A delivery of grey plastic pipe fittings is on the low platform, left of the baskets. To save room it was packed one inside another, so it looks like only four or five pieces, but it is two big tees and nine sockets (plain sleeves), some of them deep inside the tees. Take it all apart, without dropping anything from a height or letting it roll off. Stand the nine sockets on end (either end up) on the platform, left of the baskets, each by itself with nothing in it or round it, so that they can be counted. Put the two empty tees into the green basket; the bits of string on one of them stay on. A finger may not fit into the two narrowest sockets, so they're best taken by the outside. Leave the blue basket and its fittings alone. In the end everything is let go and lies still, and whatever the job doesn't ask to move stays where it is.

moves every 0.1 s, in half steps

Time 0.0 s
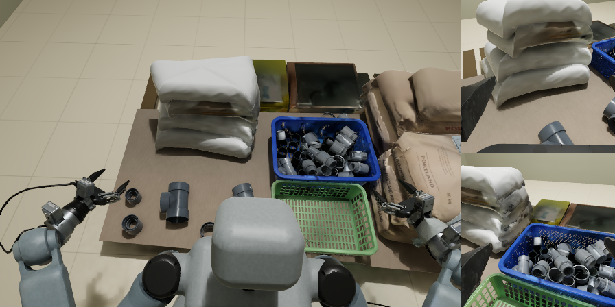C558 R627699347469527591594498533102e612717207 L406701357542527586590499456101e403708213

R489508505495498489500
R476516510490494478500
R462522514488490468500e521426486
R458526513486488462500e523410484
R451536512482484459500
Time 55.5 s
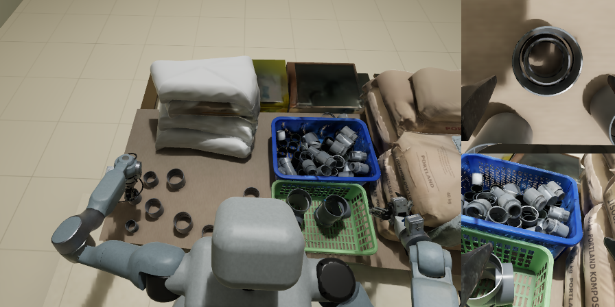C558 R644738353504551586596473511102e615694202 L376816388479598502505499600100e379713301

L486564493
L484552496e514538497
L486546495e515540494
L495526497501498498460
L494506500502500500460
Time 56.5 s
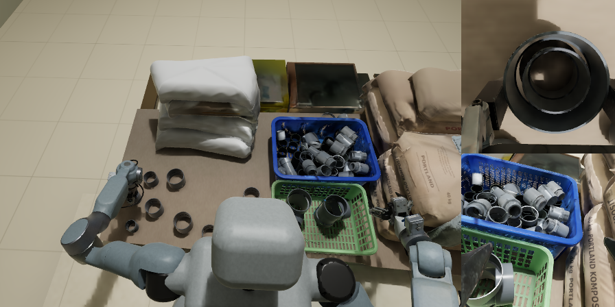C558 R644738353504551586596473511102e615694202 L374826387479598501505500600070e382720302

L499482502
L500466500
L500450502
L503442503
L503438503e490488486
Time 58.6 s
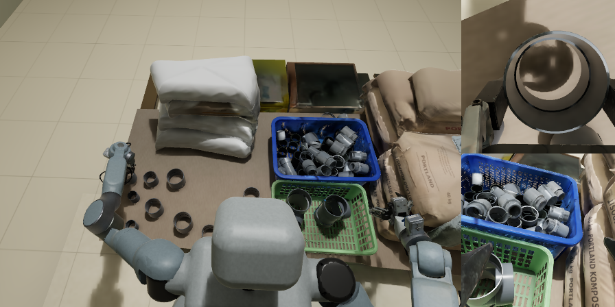C558 R644738353504551586596473511102e615694202 L365822414481598509539499592070e393724321

L498524499
L500522498
L499520496
L497512497498500500523
L497506497498500500523
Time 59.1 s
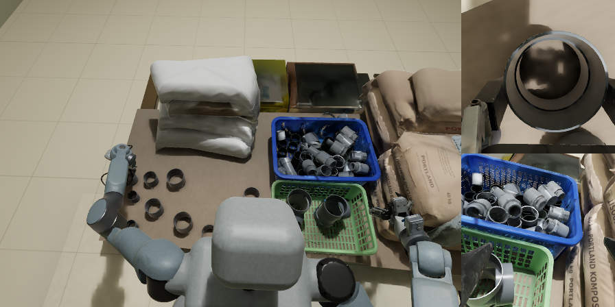C558 R644738353504551586596473511102e615694202 L365826414481598509539500592078e395726322

L498502499500500500520
L498502499500500500506
hold
hold
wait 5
L504468499
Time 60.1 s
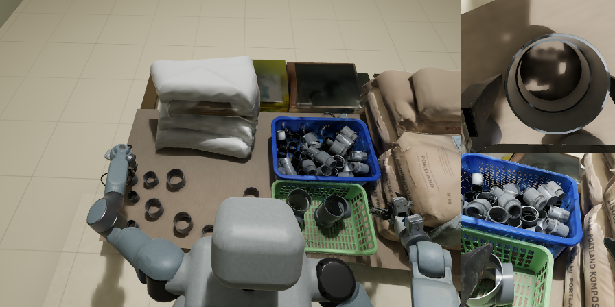C558 R644738353504551586596473511102e615694202 L364826414481598509539500592091e395726322

L508436498
L507402504
L512388505
L509392510
L506406509
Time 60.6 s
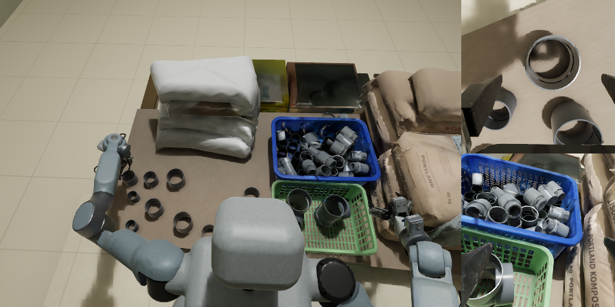C558 R644738353504551586596473511102e615694202 L365803413480598508538501592091e388719317

L506430507
L503446505
L503472503
L501488504e494486500
Le496488499
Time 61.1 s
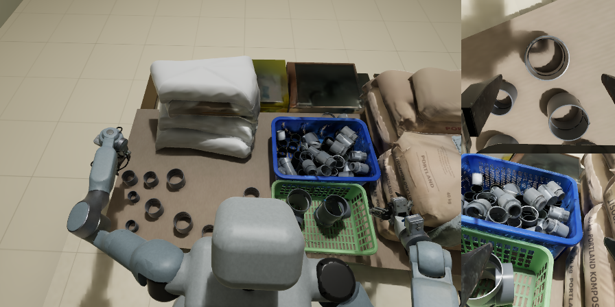C558 R644738353504551586596473511102e615694202 L366794414481598509539500592091e386715317

hold
hold
hold
hold
hold
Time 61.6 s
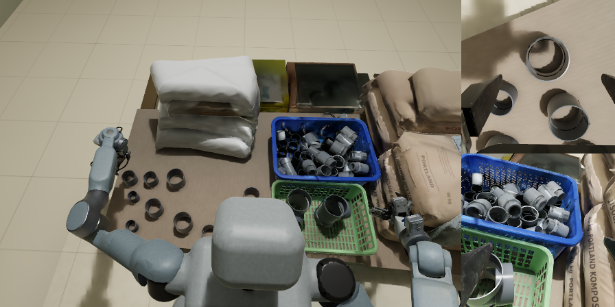C558 R644738353504551586596473511102e615694202 L366794413481598509539500592091e386714317

hold
hold
hold
hold
hold
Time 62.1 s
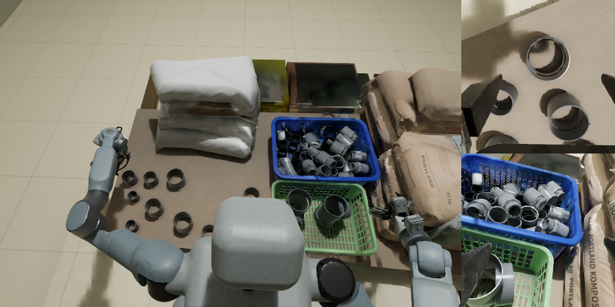C558 R644738353504551586596473511102e615694202 L366794413481598508539500592091e386714317

hold
hold
hold
hold
hold
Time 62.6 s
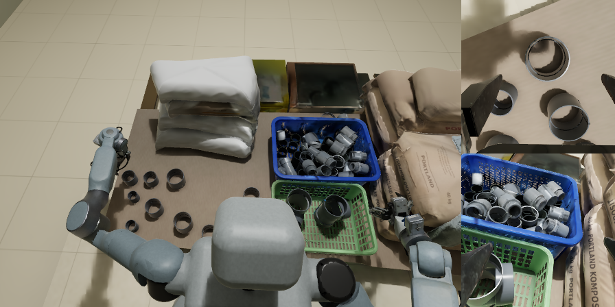C558 R644738353504551586596473511102e615694202 L366794413481598508539500592091e386714317

done
